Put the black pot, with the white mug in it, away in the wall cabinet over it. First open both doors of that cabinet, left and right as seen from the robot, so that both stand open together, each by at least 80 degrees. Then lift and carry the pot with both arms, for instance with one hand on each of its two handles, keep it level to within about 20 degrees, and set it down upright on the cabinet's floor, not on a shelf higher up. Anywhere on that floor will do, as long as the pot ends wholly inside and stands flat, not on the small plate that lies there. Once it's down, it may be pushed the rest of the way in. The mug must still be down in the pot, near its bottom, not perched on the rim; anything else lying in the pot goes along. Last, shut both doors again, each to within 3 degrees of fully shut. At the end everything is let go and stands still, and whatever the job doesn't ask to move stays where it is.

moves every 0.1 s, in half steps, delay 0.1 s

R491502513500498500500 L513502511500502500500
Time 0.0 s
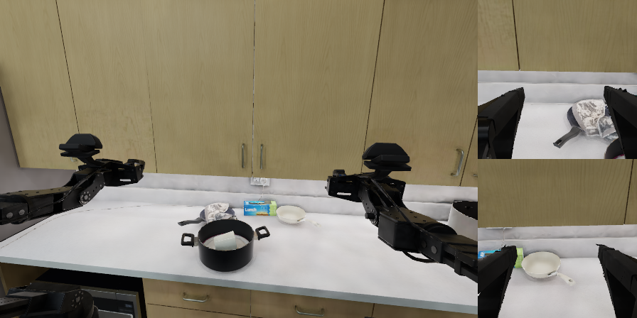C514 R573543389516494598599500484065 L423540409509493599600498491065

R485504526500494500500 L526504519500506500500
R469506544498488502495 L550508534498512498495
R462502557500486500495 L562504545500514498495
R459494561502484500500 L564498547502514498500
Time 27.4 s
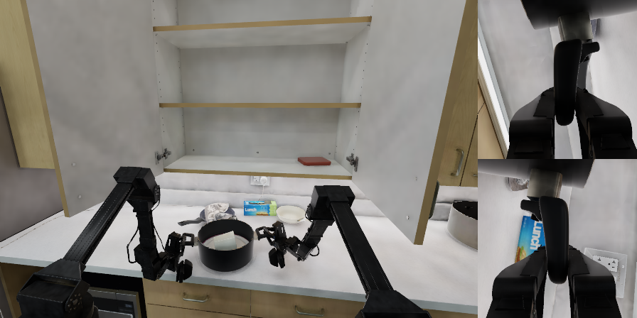C514 R528637474439508579484401497010 L445637460528507596485599497013

R496424498 L502418504
R496428502 L503426506
R495444505506498499491 L505442509508502499490
R495464505 L505464505506502499490
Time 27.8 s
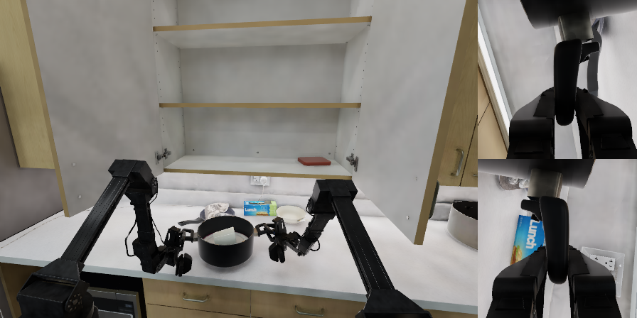C514 R528632474439510579484401500010 L444631460527509596484599495013

R494468503 L503468506
R496468504506498501491 L503468506506502497490
R494466503506498501491 L503468506506502497490
R496472502 L505472505506502499490
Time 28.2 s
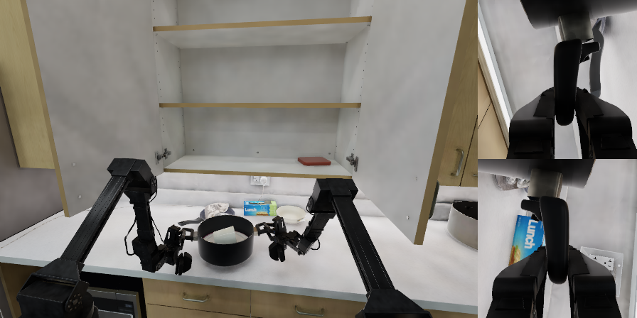C514 R528631474439509579484401500010 L444630460528509596484599495013

R496482500 L502482504
R496492500 L502490502
R496494498 L502496502
hold
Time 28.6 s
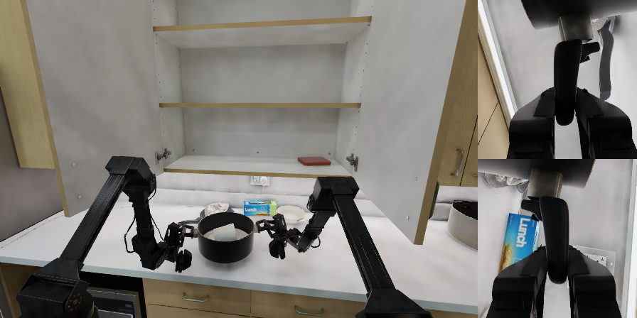C514 R528628474439508579485401498010 L445627460528507596484599497013

R496498498
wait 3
R494500499
hold
hold
R501488494500502500491 L504488500
R507476487 L508474499502502498490
R517450472500506500491 L517450494500508500490
R523432459500510500491 L525432491498512500490
R532418450500514498491 L531416488498514500490
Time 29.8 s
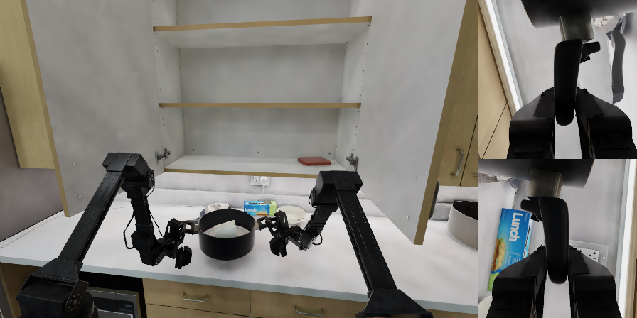C514 R530622472442507581485401498010 L446621460530506595485599499013

R534410446500514498491 L533410486498516500490
R534412444498516498491 L537412486498518500490
R536416443498516498491 L539412485498518500490
R536416447498516498491 L539412485496516500490
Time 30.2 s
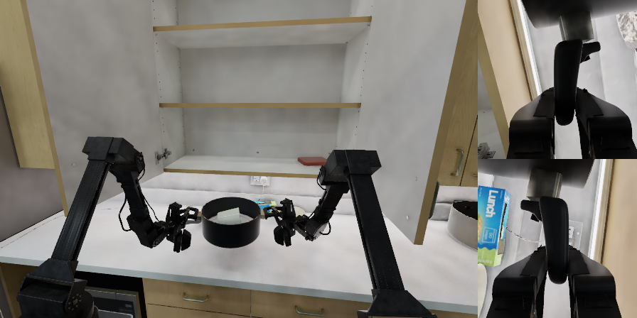C514 R536604463449506586485401498010 L451604459539505592485599501013

R534418450496514498491 L539414485496516502490
R535410460496514498491 L537408492496516500490
R534404468496514498491 L536402498496514500490
R531400476496512500491 L535396504496512502490
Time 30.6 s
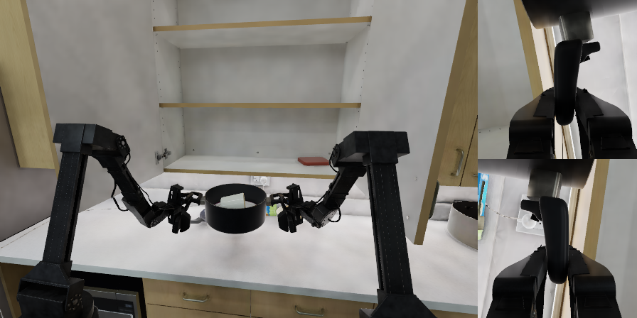C514 R541585454456506589484401499010 L456585457546505588485599502012

R528394483496512500491 L535388510498512502490
R531392486496512500491 L536384514498512502490
R531392488496512498491 L538384514498512502490
R530396500498510498491 L535386522498510504490
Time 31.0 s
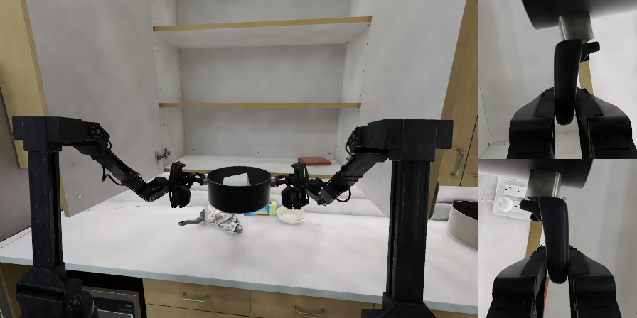C514 R544564450461507592485401501010 L460565458552506585486599502012

R529396511498510498491 L536386530500510504490
R525406541500508498491 L530398551502506504490
R524416566502506498491 L526410569
R520446584 L524438584
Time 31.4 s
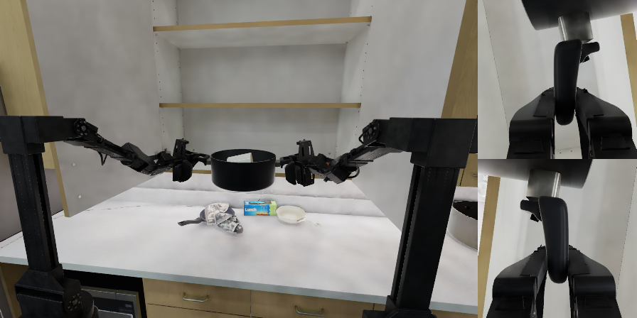C514 R548546452464507593485401502010 L464546463556507583485599502012

R519476596 L521472592
R517502589496504496491 L520496582
R517514591496504496491 L518510584
R517520597 L519514590
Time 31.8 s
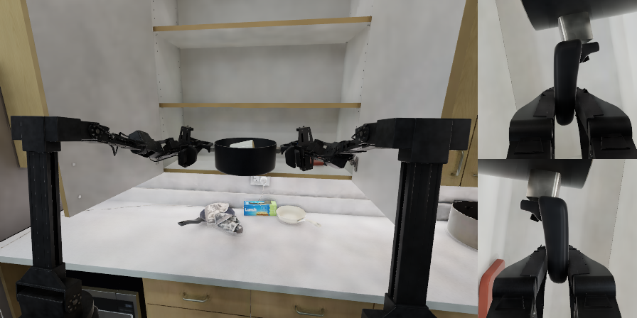C514 R550538464465506593485401501010 L466538475556507582485599503013

R517524595 L518518586
R517526595 L520518586
R519526596 L521516590
R519524592 L518516586
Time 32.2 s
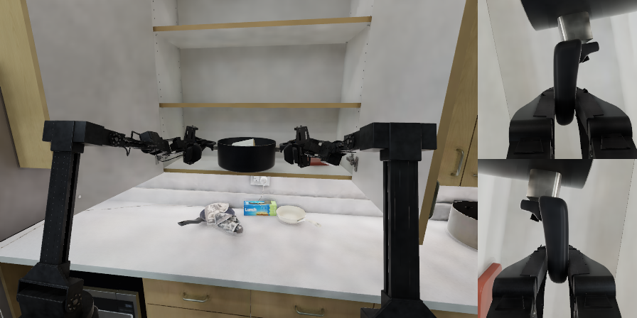C514 R551539477465507593485401502010 L468540489556507582484599502013

R517524593 L518514584
R517522595 L517514589
R518520582 L515510577
R518522580 L517512575
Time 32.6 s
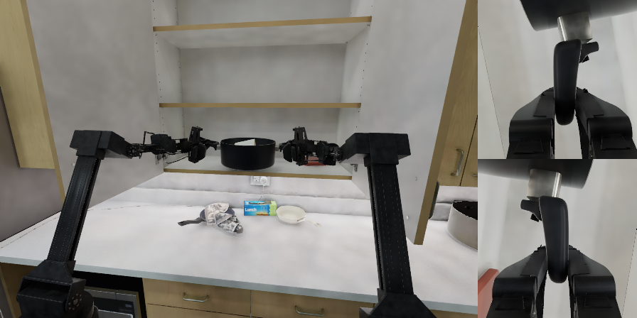C514 R553542491464508593485401503010 L470542502557509582484599501013

R516524583 L515514579
R515530577 L513518573
R514534565 L513522561
R510530547 L509522541
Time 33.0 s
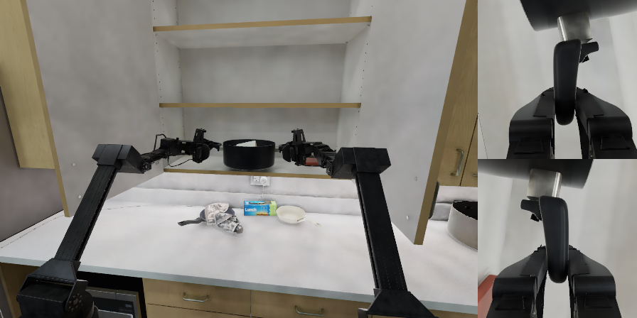C514 R555546503464509593485401504010 L471546514557510582483599500013

R510528531 L507520527
R508522519 L508514515
R508516513 L505510509
R508512513 L505506507
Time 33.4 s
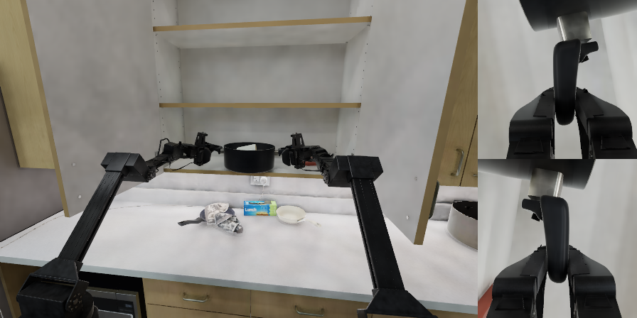C514 R556550506464510593483401504010 L472550518557510582482598501013

R507514511 L505506507
R507514511502504504527 L507508505502498496523
R507512511500504504527 L505504505500498496523
R509514511500504504519 L505508505499498494518
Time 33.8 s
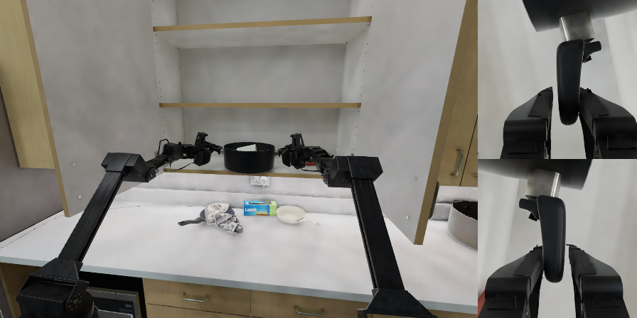C514 R554550506463508592483402502024 L472549518558508581482598503025

R523518511500508502500 L501506508500496496500
R542522513498512502500 L487512512500494498500
R538522512498510502500 L483514512498494498500
R531520508498506500500 L487514508
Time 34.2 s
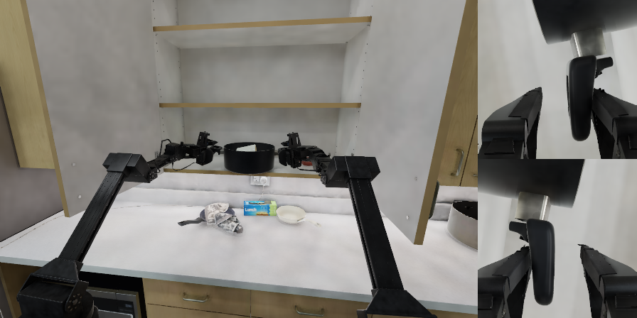C514 R552549507463507592484401501035 L475549517558507581484599503035

R522514495 L487512495
R512506484 L490506483
R497502458 L487498459
R489482437 L485472437
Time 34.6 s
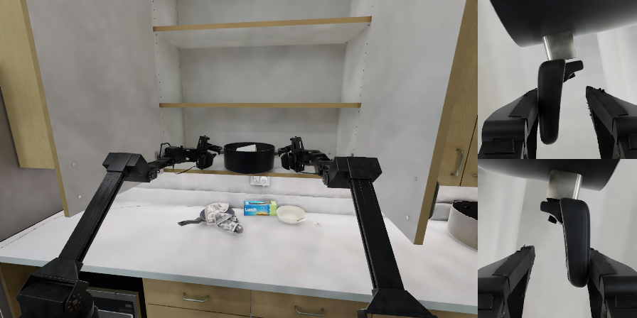C514 R555554506465509593483402503035 L474554516557509582483598502035

R479482422499500506500 L489470423
R470484417497500508500 L498476414497500494500
R474488437497500508500 L502480433497502492500
R451496445495496511484 L525488437493504491484
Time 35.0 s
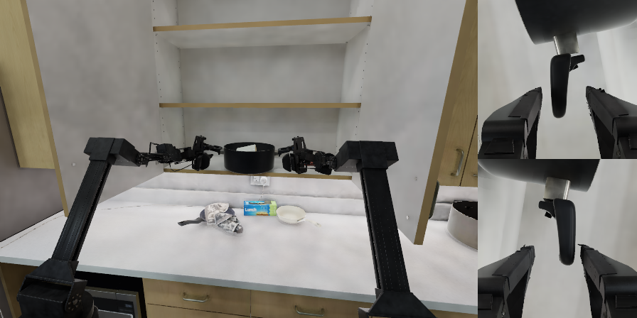C514 R555552495466508594484401503035 L472552505556508582483599501035

R431506446491494513484 L545496434491504489484
R423504447491494513491 L553494433491504491491
R414504452493494511488 L561494434491506491487
R414508454493494511489 L561500436491504491488
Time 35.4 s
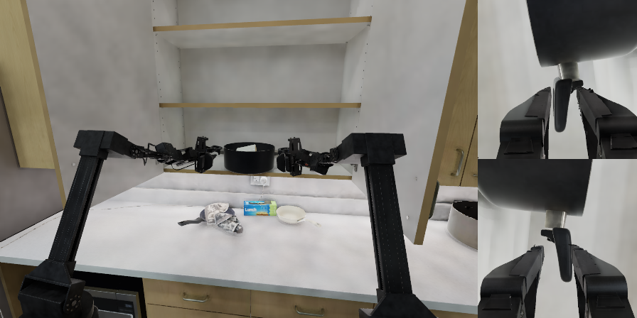C514 R547552487465509593491401506017 L478552496558510581489599496017

R427508460493494511495 L552500448493504493494
R429508476495496507500 L554500463495502495500
R432508490 L557502475
R449508514498498502492 L545500505500502498492
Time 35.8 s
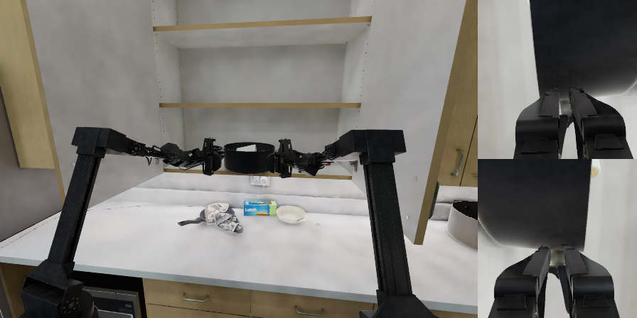C514 R536553483464510593495401509008 L487552489559510580493599492007

R466506536498496502492 L534500530500502500492
R486508556 L518504554
R495510559 L513506561
R496510549 L510506549
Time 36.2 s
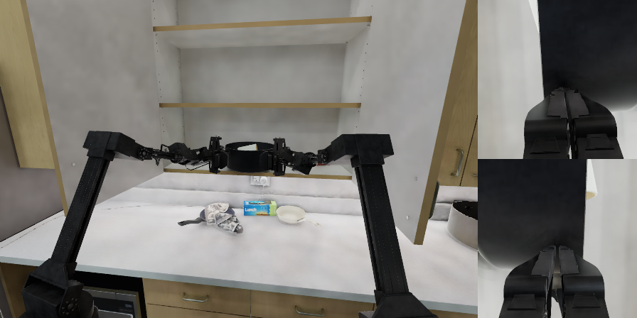C514 R532553489463510592497401510000 L492551494559510580495600492000

R493508539 L507506541
R492508535 L506506536
R491510529 L506508530
R493508523 L505508524
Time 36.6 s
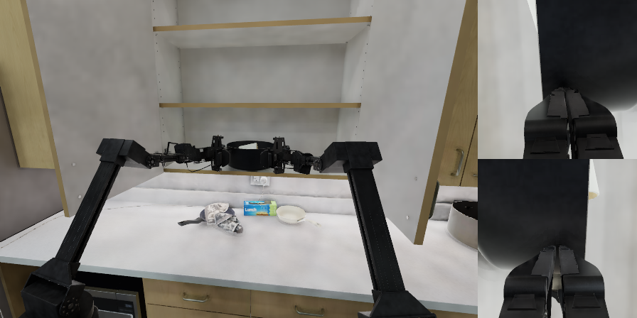C514 R533553497463510592497401510000 L493552502559510580494600492000

R490508519 L504504520
R489508513 L504504514
R491508513 L504504514
R489508513 L502506516
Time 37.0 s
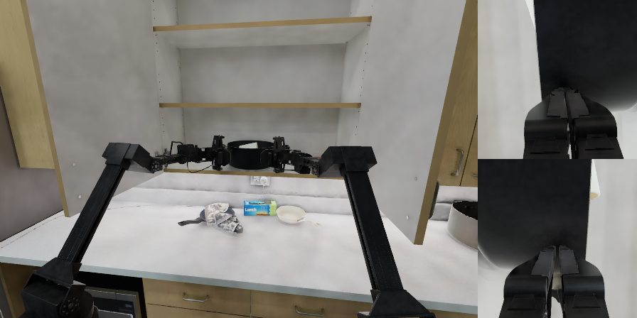C514 R534553500463510592496401510000 L494552505559510580494599492000

R490508515 L504506516
R489508511 L501506512
R491506505 L503504506
R488506499 L500504502
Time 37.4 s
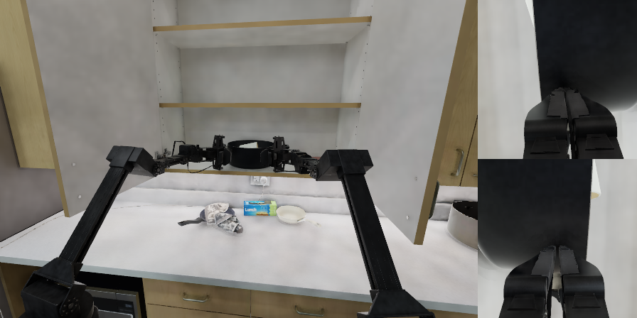C514 R534553503463510592496401510000 L494552507559510580493599492000

R488506499 L500504502
R488506499 L502504500
R488506497 L502506500
R488506497
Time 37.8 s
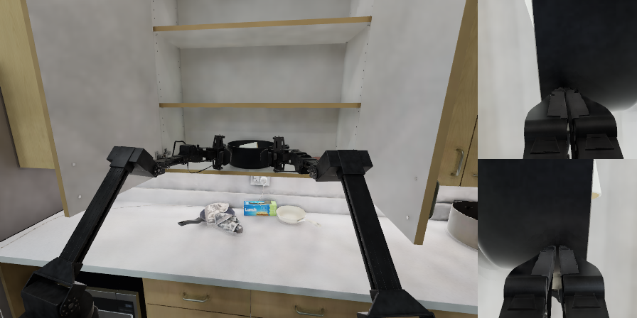C514 R534554503463511592496401510000 L494552508559510580493599492000

R488506497 L500504500
R490504497
R492504499
R492504499
R492504499
R492504499
R492504499
R492502499
R494504499
R494502499
R494500499
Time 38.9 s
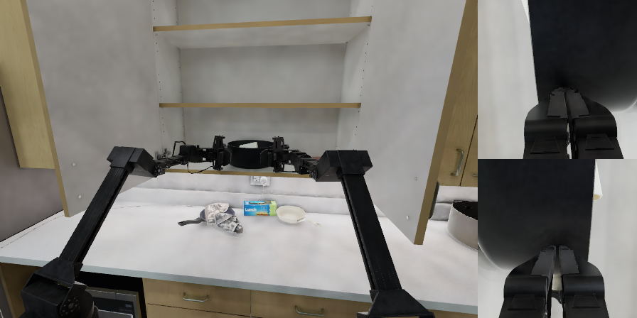C514 R533554503462511592496401510000 L494553508560511580493599492000

R494500499
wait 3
R498502500
R502500500
hold
hold
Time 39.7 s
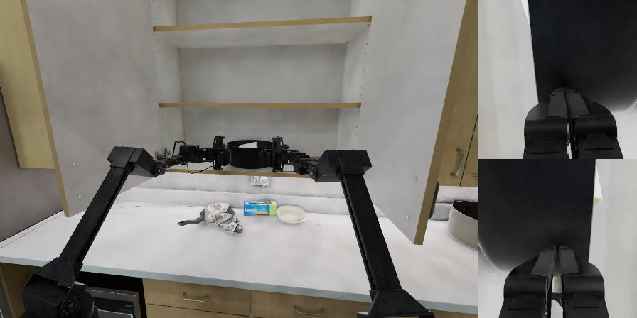C514 R532554503462511592496401510000 L494553508560511580493599492000

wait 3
R504498500
R504498500
R506500501
R506496501
R506496501
R504500502
R504498502
R504498502
R504498502
R504498502
R508498485496502504500 L490502485496500496500
R512500466495502509500 L482502470491498493500
R519496441492504515500 L466498450486498488500
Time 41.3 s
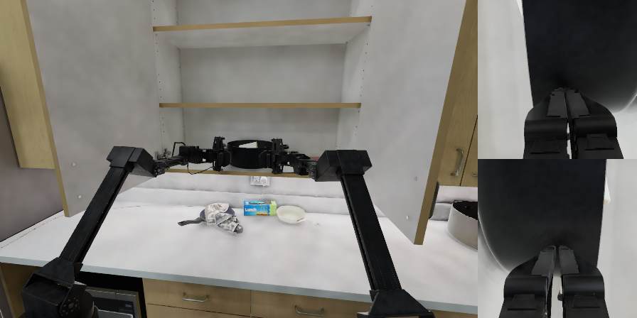C514 R532557501461513591496401512000 L494555507560512579493599490000

R525482425490506521500 L456486435484496484500
R529482424489506523500 L450490435484494482500
R533486424489506523500 L446492434484494482500
R537490421486508522500 L446500432482494482500
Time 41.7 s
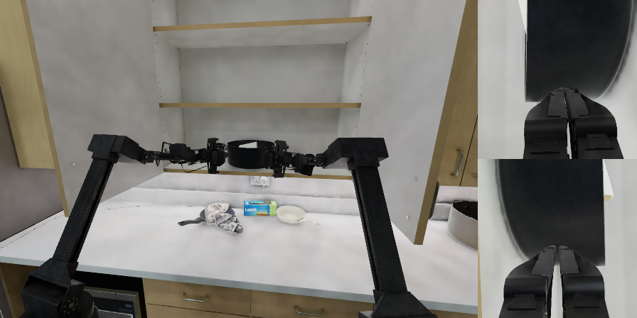C514 R533557489461515591507402519000 L488555496560514579502598481000

R541494419486510522500 L445502428480494482500
R531492442492508515500 L462498448487496489500
R531496442492506515500 L462502448486496488500
R532502434488506520500 L458508438484494486500
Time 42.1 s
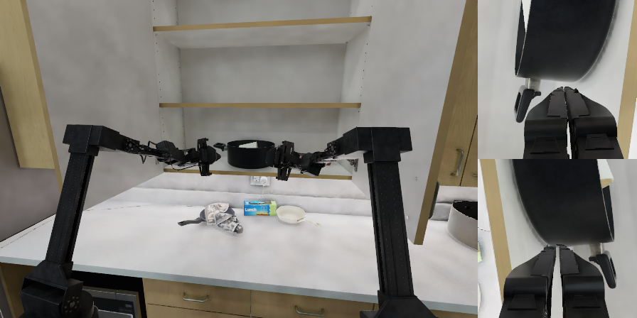C514 R536556478462517591517405525000 L481554487559516579511595472000

R537500421486508522500 L449508429482494484500
R533500440490508517500 L457506447484494488500
R531504440490508517500 L457510447484494488500
R532510432486508520500 L455516439482494486500
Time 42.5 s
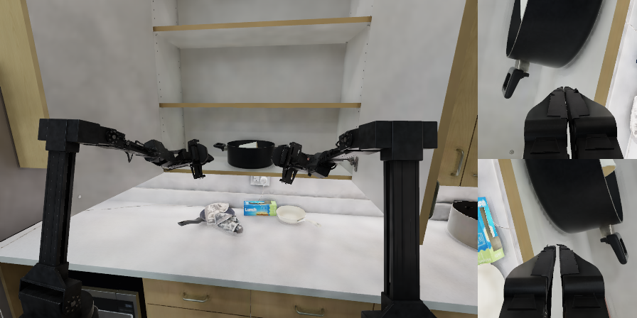C514 R539556466463519591528409531000 L474555476558519579520591463000

R535512423486510522500 L450518431480494484500
R533510442490508515500 L460516448484496488500
R534516444488508516500 L458520449487496489500
R535522435486508518500 L455528441482496488500
